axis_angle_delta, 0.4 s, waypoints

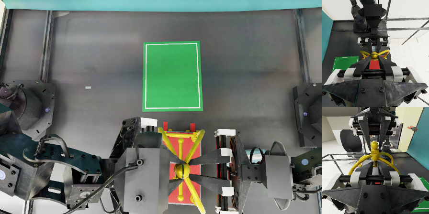R -153 -24 256, 2 100 -1, 100 -2 -1, 8. L -155 -10 310, -1 -77 -64, -100 0 1, 21. Camera -134 3 680, 23 5 -97, 2 -100 -4

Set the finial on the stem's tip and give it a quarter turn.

right position: -0.3 -0.1 -0.1; rotation: 0.07 -0.04 1.00 0.7; gripper: 0.0
left position: -0.2 -0.3 -0.1; rotation: 0.20 -0.98 0.01 0.8; gripper: 0.0
